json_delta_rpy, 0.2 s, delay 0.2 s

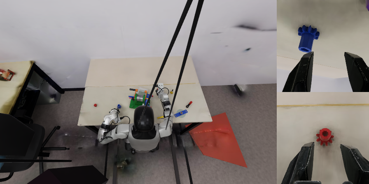R 442 -157 53, 71 4 -70, 5 -100 0, 33. L 223 252 66, 57 12 -81, -37 92 -12, 37. Camera -179 24 1119, 49 2 -87, 1 -100 -1

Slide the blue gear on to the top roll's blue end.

{"left": {"position": {"x": 7.7, "y": -6.2, "z": -2.6}, "rotation": {"roll": 1.7, "pitch": -1.2, "yaw": -0.7}, "grip": 0.44}}
